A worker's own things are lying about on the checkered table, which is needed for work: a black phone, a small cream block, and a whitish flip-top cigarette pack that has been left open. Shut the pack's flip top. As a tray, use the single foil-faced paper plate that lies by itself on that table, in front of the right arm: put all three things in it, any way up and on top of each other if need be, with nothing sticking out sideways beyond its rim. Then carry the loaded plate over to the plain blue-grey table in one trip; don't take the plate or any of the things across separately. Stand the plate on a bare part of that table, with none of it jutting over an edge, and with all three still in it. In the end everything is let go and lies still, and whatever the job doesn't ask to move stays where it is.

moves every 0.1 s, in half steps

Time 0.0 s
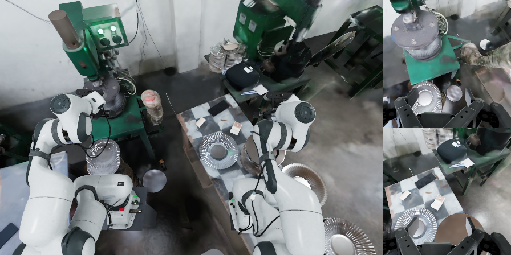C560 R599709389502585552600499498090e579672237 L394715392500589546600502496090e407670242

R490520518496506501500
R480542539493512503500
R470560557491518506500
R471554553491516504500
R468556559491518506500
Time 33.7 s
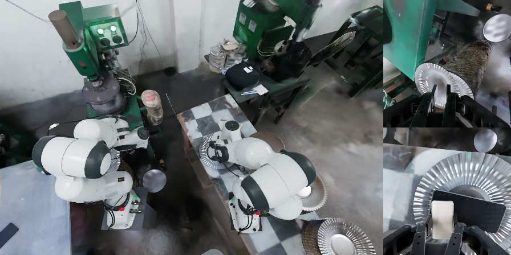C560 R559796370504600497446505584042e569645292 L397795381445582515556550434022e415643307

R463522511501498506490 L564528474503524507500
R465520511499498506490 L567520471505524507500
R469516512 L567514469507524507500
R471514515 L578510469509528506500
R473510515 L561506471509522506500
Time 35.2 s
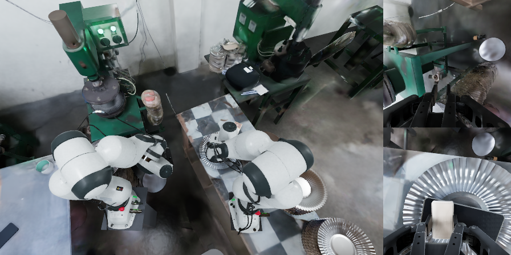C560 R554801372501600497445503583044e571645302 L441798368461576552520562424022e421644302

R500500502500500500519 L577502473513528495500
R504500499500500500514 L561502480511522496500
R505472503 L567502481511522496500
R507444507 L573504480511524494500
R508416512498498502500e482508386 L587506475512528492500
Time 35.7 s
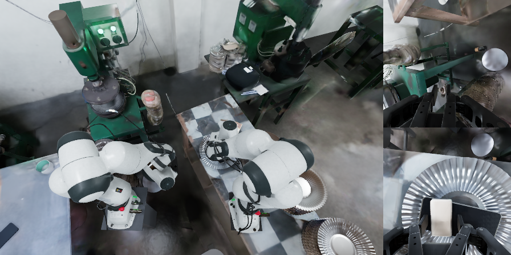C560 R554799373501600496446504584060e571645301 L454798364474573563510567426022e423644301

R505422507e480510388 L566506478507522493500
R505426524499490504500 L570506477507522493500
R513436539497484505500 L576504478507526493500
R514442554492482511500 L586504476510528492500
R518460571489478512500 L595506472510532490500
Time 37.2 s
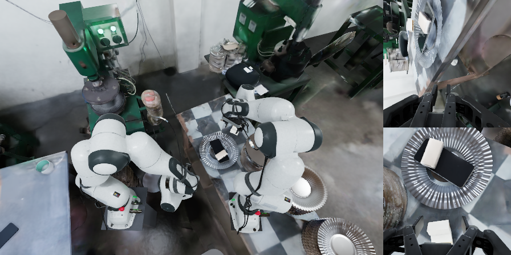C560 R573788411490597478419505559075e588650331 L505796353529558576480581446022e437651324

R544504568482470517500 L595514486512530492500
R542504564483472515500 L590518489512528492500
R538504556483474515500 L581522494511526494500
R529502549485476513500 L568522497511522496500
R523500539487480512500 L558522497509518498500
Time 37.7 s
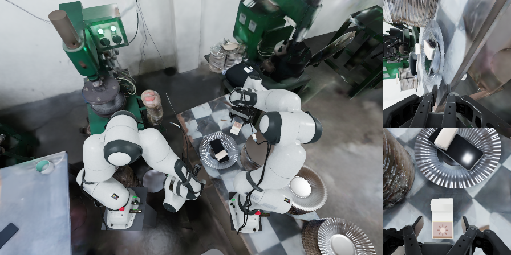C560 R583790423487594470412503547075e597658344 L520797353545550574477587456022e444657332

R515498529490482510500 L547520497509516498500
R506494520492484509500 L537516497506512499500
R504492513492486509500e529524520 L529514498506512501500
R502490509492486509500e529520516 L525512497506510501500
R500488508492488509500 L525510499508510502500
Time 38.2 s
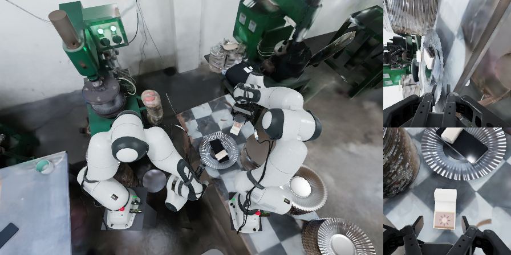C560 R587791427487593466410503543075e601663349 L526799353549547573476588459022e447661336

R498490508492488509500 L525512499508510500500
R493490505495490507500 L519512496506508501500
R491490504495488507500e524518511 L519514496506508501500
R491490502495488507500e529518510 L519512498506508501500
R490488500495490507500 L517510497504508501500
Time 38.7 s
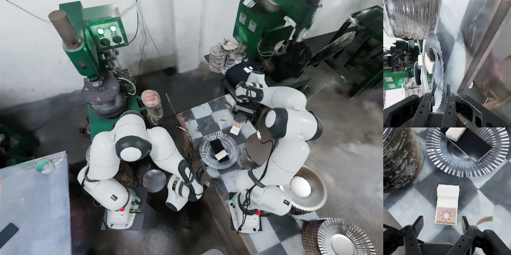C560 R589791430487593465408502539075e605665351 L529800353552545573475589463022e449663337

R488490498495494507500 L511508496504506501500
R485490495495494505500 L507508495
R481488492495494505500 L507506495
R481486492495494505500 L505506495
R481486492495494505500 L505506495
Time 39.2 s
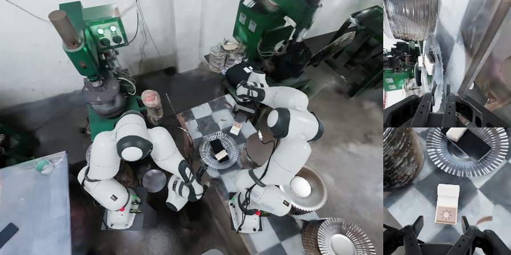C560 R589791430486592464408501539075e607667351 L530800353553544572475590464022e450664338

R485488495495496503500 L505506497
R491494496 L503504496
R495498497
hold
hold
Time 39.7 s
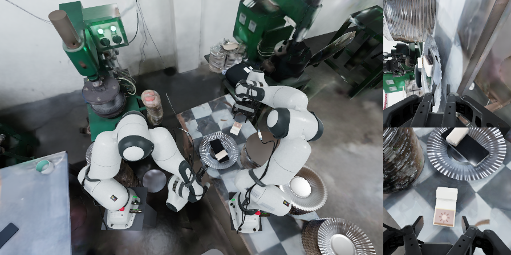C560 R588790429486591462407501537075e607667352 L530801353554544572474590465022e451665338

hold
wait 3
R500510500500510502500
R500522500500520502500
R496534497500520502500
R493544495502518500500
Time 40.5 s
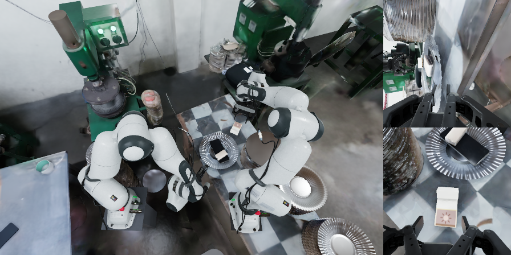C560 R589792429484591461409501541075e608668352 L530801353554544572474590465022e451665338

R487550493502514500500e522514504
R484552489504512501500e522512504
R484550487504508499500
R493546486505506497500
R495540487504504493500
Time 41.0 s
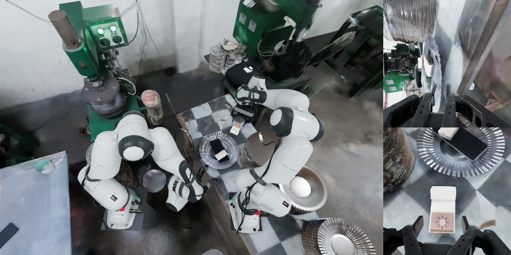C560 R586800428479590462410498545075e612671354 L530801353554544572474590465022e451665338

R496532487504504493500
R498530489504504493500e513504496
R500524492504502493500e515502495
R500524492505502493500
R498526491505502493500
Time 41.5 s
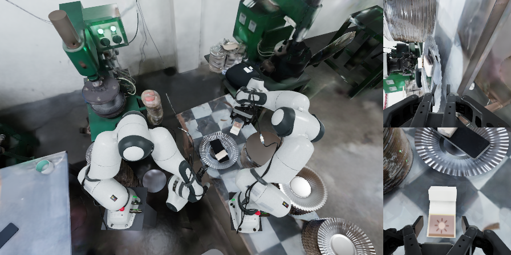C560 R586803427479590462410498545075e613673355 L530801353554544572474590465022e451665338

R498526489505504493500
R498522489505504493500
R500516492504502493500
R502512492504502493500
R501512494504502493500
R501512494504502493500
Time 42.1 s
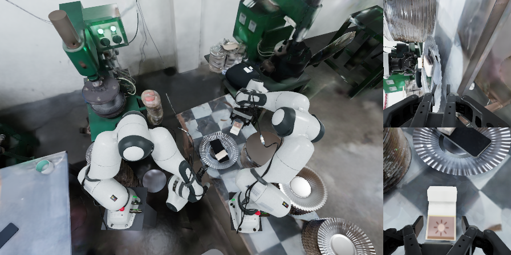C560 R585805426480590462411499545075e614673355 L530801353554544572474590465022e451665338

R501512494504502493500
R499510494503502495500
R499504494
R501500496
R504496499
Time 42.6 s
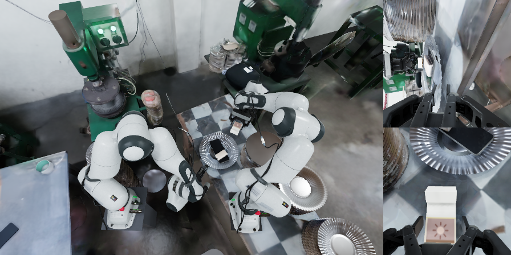C560 R585807425481591463411500546075e614673355 L530801353554544572474590465022e451665338

R504494499
R504494499
R502494498
R502494498
R502496498
R502496498
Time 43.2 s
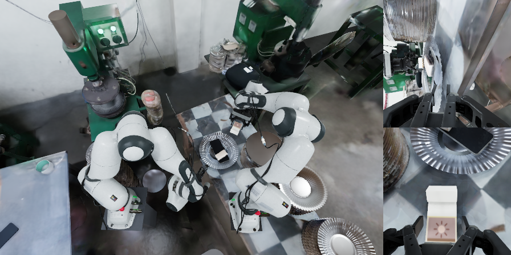C560 R585806426481591464411500546075e614673354 L530801353554544572474590465022e451665338

hold
hold
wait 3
R500508500
R500514500
R500514500500500500460
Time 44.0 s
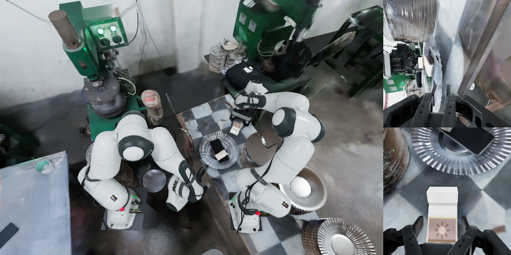C560 R585806425482591463411501546075e614673354 L530801353554544572474590465022e451665338

R500514502500500500460
R499512504502500500460
R501512506502500500460
R501510506502500500460
R501510506502500500460
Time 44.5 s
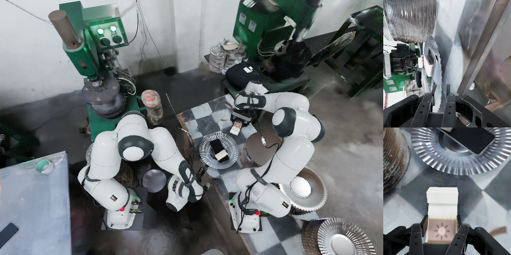C560 R585806425482591463411501546055e614673354 L530801353554544572474590465022e451665338

R501510506500500500460
R501508504
R499508504
R499508504
R499508504
R494464499 L500458500500500500478
R491420494 L500414500500500500478
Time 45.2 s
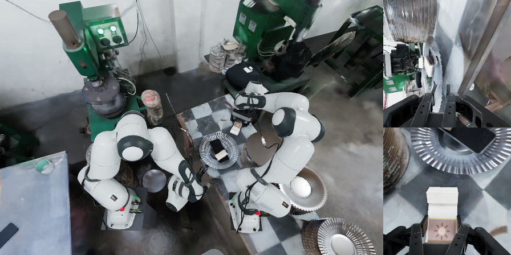C560 R586807425482591464411501546055e614673354 L530801353554544572474590465022e450664338

R471392470500504502490 L504376511500498500479
R455368442500506502490 L506348522504500501494
R440386413498510502490 L513358537508500502500
R438414390496510501490e450410404 L519378549508500502500
R440444384494512499490e449422410 L524404554508498502500
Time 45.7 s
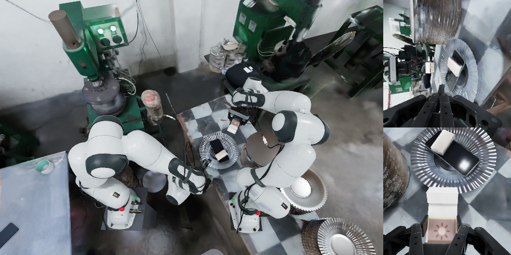C560 R577792419481592466412499547055e608662345 L533777357555544571474590464000e434649319

R441466388496514501490 L534436562
R439478396498514502490 L551458569
R442482401498514500490 L565472574
R442482403498514500490 L560486565
R444480403500514498490 L555500552495498503500
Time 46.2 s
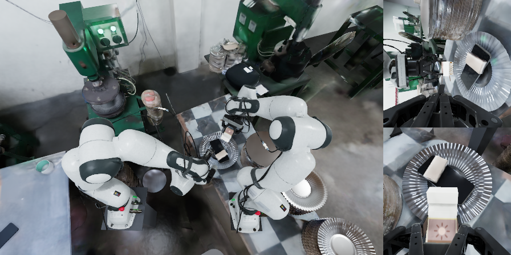C560 R565791403477591465414499552055e601654335 L538767368554542573475591467000e430647316

R447482406501514496490 L550512536493500503500
R455482411501512494490 L546518526493502503500
R463484419501510494490 L541518520
R471486431503508496490 L537516518
R479488443503506496490 L535514517
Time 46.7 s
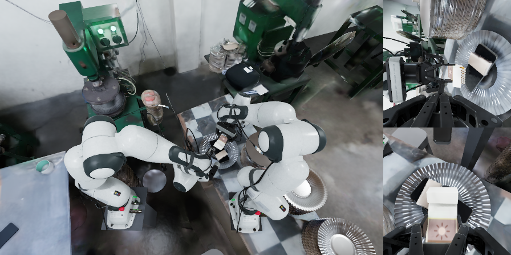C560 R554790389476591465418500557055e589648326 L540768371553543573474590466000e431648319

R485488454503506496490 L535514517
R491488465502504498490 L534512515
R489488473 L532514515
R488490477504504501490 L532514513
R484490476 L530514512
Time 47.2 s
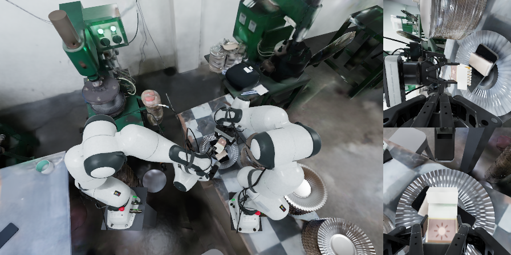C560 R553790384476591466419501559055e582646321 L541768371553543573474590466000e432648320

R484490476 L530514512
R485490481 L526516511
R485490483 L517518505
R483488482 L511518498
R487490485 L505512495
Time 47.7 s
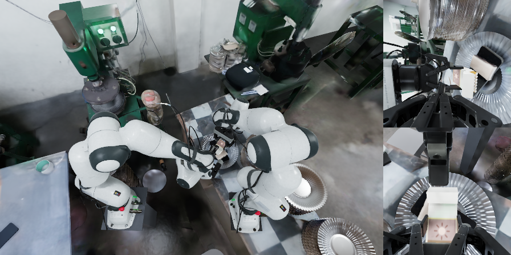C560 R551790382476591466419501559055e579646319 L544769374554544572473590465000e433650325

R490490488 L501502494
R492490490 L499494496
R491488492 L497490495
R489488494 L496490497
R493490495 L496490497
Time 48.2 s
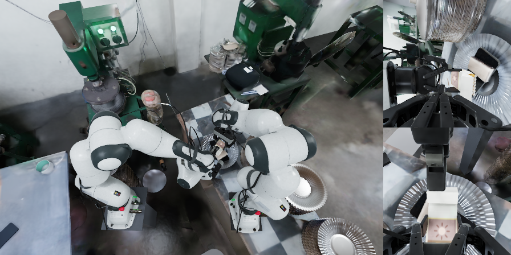C560 R550790381475591467419500559055e576646317 L545771373554546571473589463000e434651326

R497490495 L496490499
R498492498 L494490501
R500494498 L493490503
R498496498 L494492501
L494494501
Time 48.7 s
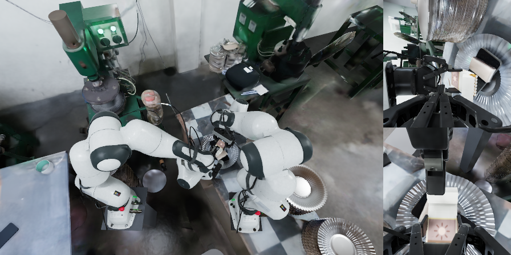C560 R550789380477592468419500559055e572646313 L545769373554545571473589464000e434651325

L492498498
L492502498
L492502498
L494502499
hold
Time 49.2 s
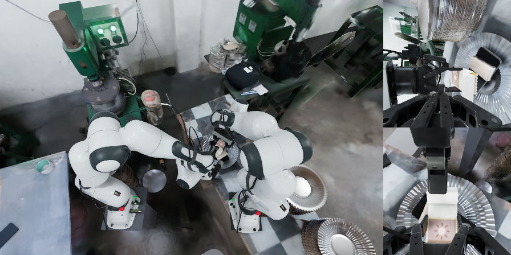C560 R550789380477592468419500559055e572646313 L545769373554544571473590465000e434650325

hold
hold
hold
hold
hold
R497500504
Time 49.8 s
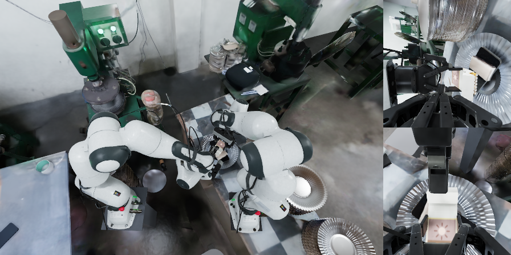C560 R550789380476592467419500559055e572646314 L544769373554544572473590465000e434650324

R497500504
R497500504
R497500504
R499498506
R501498506
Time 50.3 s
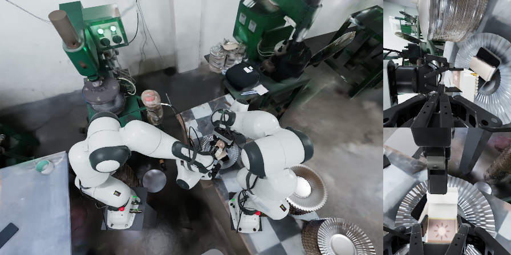C560 R550789380475591467419500559055e573646314 L544769373554544572473590465000e434650324

R501498504
hold
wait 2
L500506500
L500512502
L500518502
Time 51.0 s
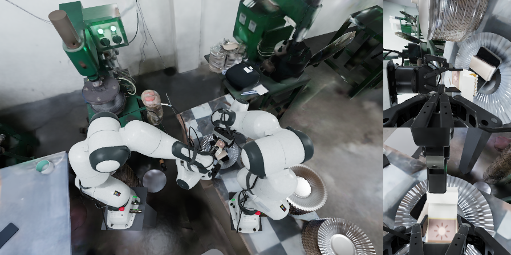C560 R550789380475591467419499559055e573646314 L544769373554544572473590465000e434650324

L502524502
L504530501
L506532501
L510536500
L512540500
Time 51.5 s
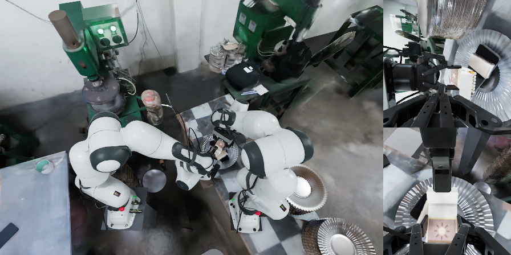C560 R550789380475591467419499559055e573646314 L543771373553543573474590466000e434650325

L512542500
L515540499
L516542499
L517542497
L517538497
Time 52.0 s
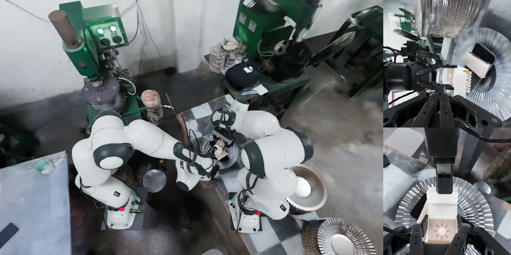C560 R550789380475591467420499559055e573646314 L542774373552544573474590465000e435652327

L517538497
L517538497
L514536493
L511534488
L511530488
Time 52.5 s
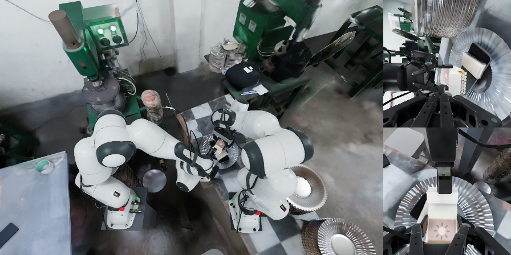C560 R550789380475591467420499559055e573646314 L542777373552544573474590465000e437653329

L509530487
L507530487
L507530487
L509532487
L509534487
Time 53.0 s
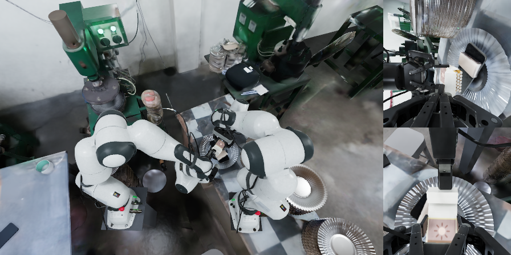C560 R550789380475591467419499559055e573646314 L541778371552544573474590465000e437653329

L510532490
L512536490
L512538492
L514538493
L512540492
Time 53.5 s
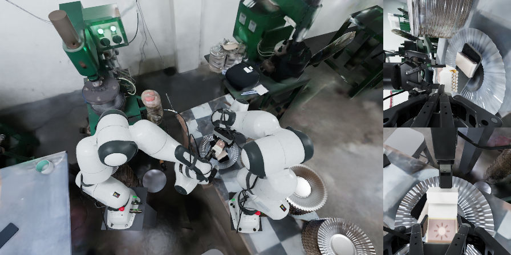C560 R550789380475591467419500559055e573646314 L540780370552544573474590465000e438654331

L512542492
L512540492
L514540493
L514542493
L514540493
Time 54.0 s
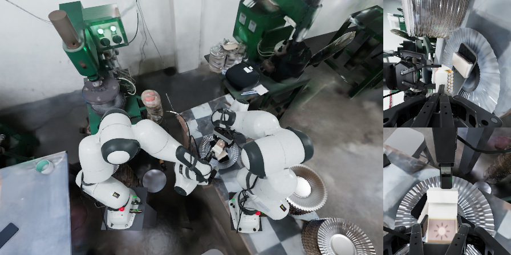C560 R550789380476591467419500559055e573646314 L540783370552543573474590465000e440656333

L513544495
L515544497
L515542497
L518542502
L521540506
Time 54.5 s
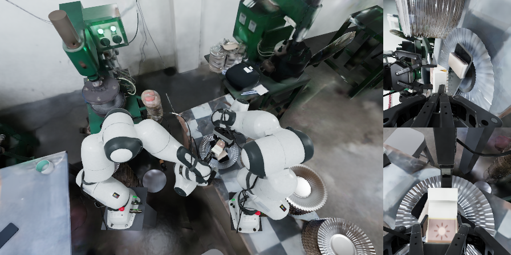C560 R550789380476591467419500559055e573646314 L539786369552544573473590466000e441657334

L525534509
L526530513
L528526514
L530522514
L530520514
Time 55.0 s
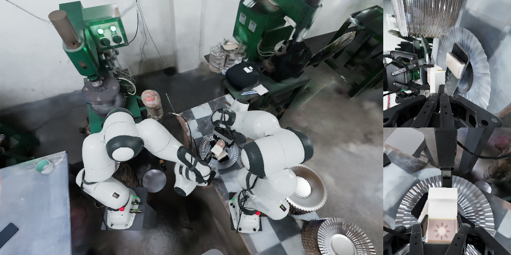C560 R550789380476591467419500559055e573646314 L539787369553544573473590465000e442658336

L530520514
L528520514
R496500497 L528520512
R496500497 L526518511
R495502495 L527514509
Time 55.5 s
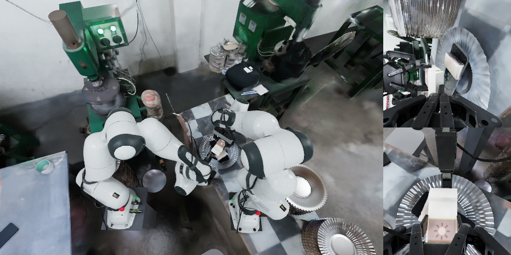C560 R551789381476592468419500559055e573646314 L540789370553545572473590465000e442659337

R495502495 L523508509
R493502495 L521504506
R493502495 L519500506
R493502495 L519498506
R493502495 L517496505
R493502495 L517496505
R493502495 L508496491
R493502495 L496494477
R493502495 L490486469
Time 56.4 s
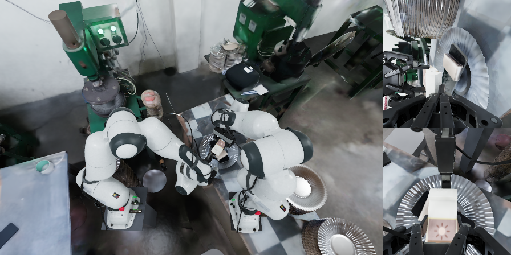C560 R551789381477592468419500559055e573646314 L541790370553545572473589464000e443660338

R493502495 L484478460
R495502495 L483460464
L477446473
L478440487
L482440500
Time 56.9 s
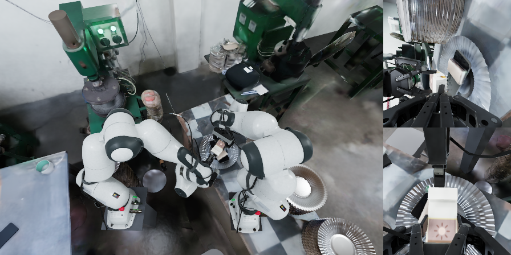C560 R550789380477592467419500559055e573646314 L542786366555544571474590465000e442658335

L484456507
L484474509
L484492507
R499500504 L485504503497498505500
R499500504 L489510502497498505500
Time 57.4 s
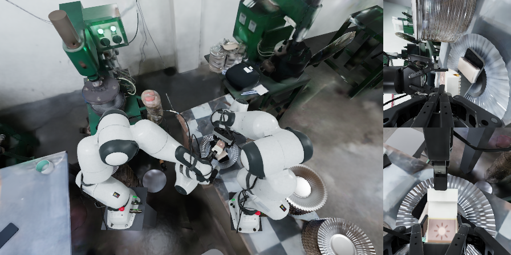C560 R550789380476591467419501559055e573646314 L543779370555541572476591466000e439654331

R497500504 L490510498497498505500
R497500504 L491510496497500505500
R497498504 L491510496497500505500
R497498505 L491512496497500505500
R499498506 L491510496497500505500
R499498506 L491510494497500505500
